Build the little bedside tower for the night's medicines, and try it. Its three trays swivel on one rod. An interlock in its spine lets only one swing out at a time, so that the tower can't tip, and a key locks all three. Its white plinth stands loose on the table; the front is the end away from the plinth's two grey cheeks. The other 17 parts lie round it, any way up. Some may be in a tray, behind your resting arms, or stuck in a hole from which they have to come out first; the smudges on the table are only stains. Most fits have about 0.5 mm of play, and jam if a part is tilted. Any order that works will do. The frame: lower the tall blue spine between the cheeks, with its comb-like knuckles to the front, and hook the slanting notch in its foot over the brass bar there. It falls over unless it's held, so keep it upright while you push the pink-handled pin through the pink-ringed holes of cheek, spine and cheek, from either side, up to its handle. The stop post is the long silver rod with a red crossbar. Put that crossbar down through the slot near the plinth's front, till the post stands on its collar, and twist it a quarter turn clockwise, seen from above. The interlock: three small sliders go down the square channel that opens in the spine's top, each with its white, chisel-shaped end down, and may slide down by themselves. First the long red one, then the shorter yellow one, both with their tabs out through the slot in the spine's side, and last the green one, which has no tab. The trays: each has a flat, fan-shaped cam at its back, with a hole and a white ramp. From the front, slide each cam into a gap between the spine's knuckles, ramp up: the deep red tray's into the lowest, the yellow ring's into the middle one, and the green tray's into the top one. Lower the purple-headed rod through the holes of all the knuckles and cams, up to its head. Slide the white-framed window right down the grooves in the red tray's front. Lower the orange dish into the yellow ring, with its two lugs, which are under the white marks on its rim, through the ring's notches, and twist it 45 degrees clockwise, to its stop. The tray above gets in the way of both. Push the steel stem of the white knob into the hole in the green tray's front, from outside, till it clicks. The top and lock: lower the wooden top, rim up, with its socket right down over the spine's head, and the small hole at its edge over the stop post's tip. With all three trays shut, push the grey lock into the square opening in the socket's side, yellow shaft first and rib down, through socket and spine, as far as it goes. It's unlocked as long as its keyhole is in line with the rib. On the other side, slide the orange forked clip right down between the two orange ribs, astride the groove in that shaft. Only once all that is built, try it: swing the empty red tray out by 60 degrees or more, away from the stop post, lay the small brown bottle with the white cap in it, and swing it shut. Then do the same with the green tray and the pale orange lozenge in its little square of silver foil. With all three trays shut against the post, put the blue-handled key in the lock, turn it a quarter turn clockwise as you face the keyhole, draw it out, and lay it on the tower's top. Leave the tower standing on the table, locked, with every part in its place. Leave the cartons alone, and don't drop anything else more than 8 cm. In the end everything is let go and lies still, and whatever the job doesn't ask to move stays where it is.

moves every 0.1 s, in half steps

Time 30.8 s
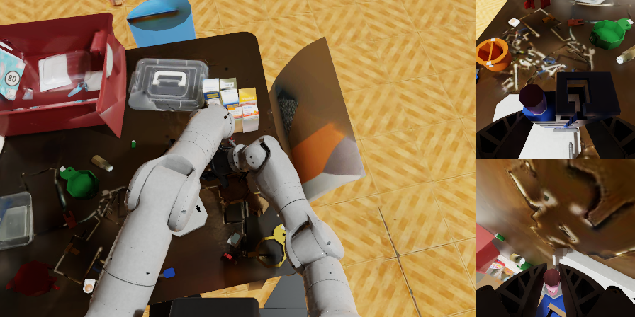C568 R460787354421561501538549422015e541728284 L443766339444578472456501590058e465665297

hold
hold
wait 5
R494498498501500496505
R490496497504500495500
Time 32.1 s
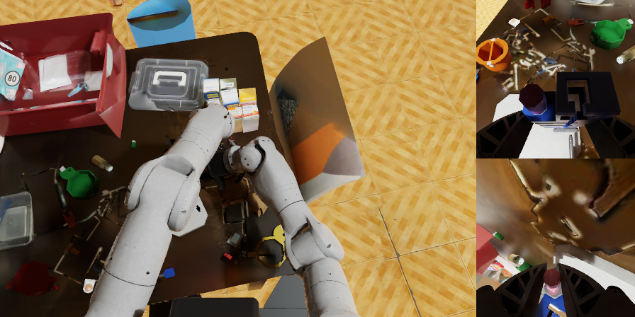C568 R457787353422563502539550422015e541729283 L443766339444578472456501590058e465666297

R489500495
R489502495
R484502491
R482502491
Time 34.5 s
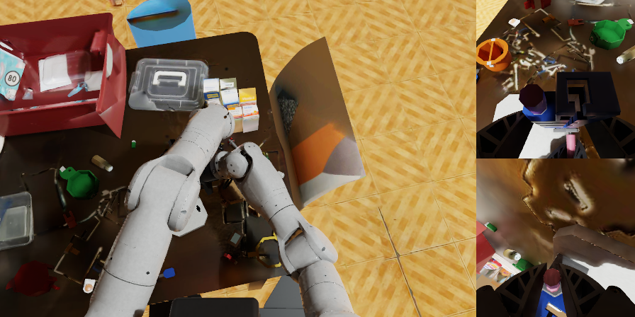C568 R448787349422563502539550422015e538731281 L443766339444578472456501590058e465666297

R491500495
R491500495
R495500496
R497498497
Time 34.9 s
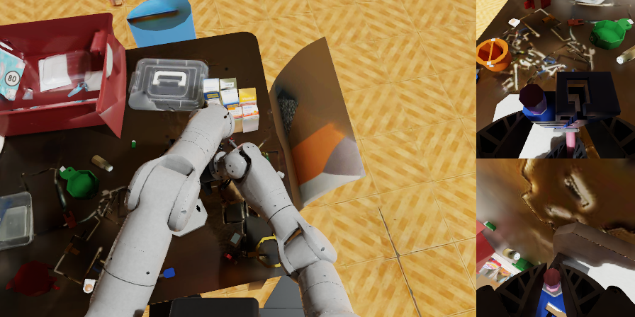C568 R447787348422563502539550422015e537731281 L443766339444578472456501590058e465666297

R497500497
R497500497
R497500497
R497500497
R497500497
R497500497
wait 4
R498500499500500500514
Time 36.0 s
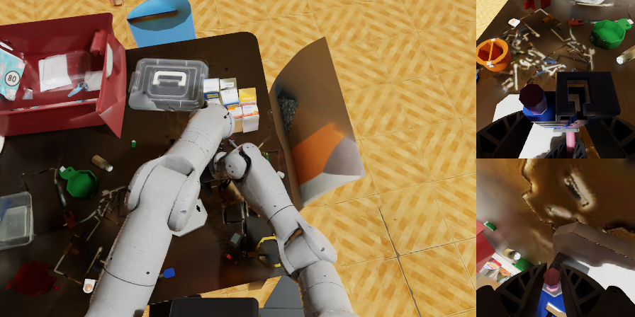C568 R447787348422563502539550422017e538731281 L443766339444578472456501590058e465666297

R498500499500500500509
hold
R503498503
R503498503
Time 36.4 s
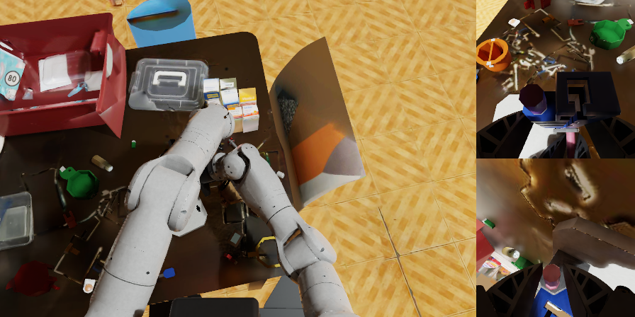C568 R446786347422563501539550423024e537731281 L443766339444578472456501590058e465666297

R505500504
R507502506
R507502506
R505502504
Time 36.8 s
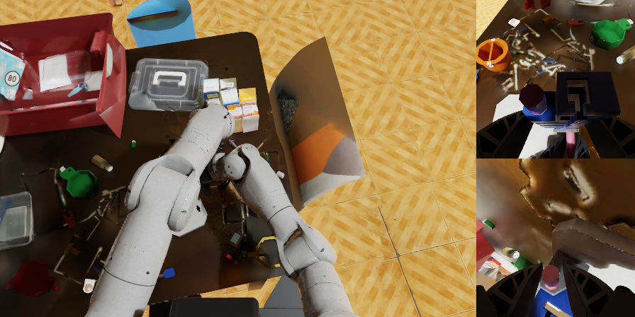C568 R447787347422563502539550422024e538732280 L443766339444578472456501590058e465666297

R503500503
R503500503
R503500503
R503500503
R503500503
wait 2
R518486503e513504498
R551458502e541512487
R562450503e548514485
R536470504e527508491
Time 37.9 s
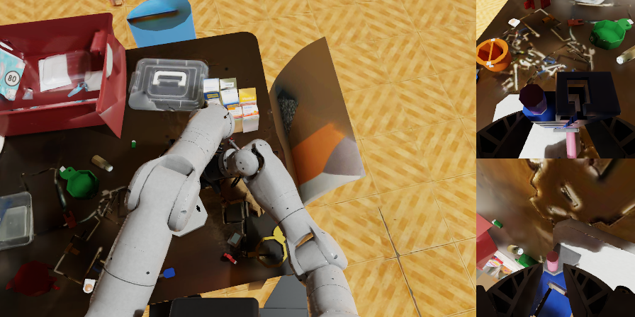C568 R455780348423563502539550422024e544733279 L443766339444578472456501590058e465666297

R508492500
hold
hold
hold
L501502498500500500514
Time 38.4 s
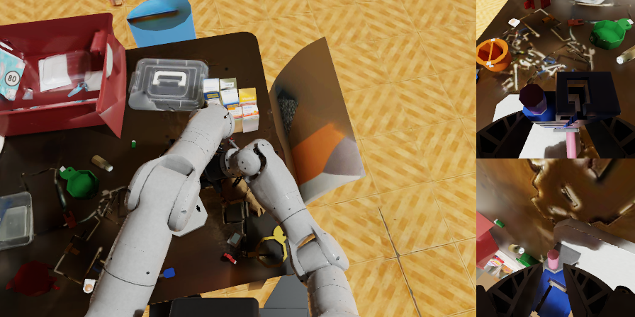C568 R456780348422563502539550422024e545734278 L443766339444578472457501590061e465666297

L501502498500500500509
hold
hold
hold
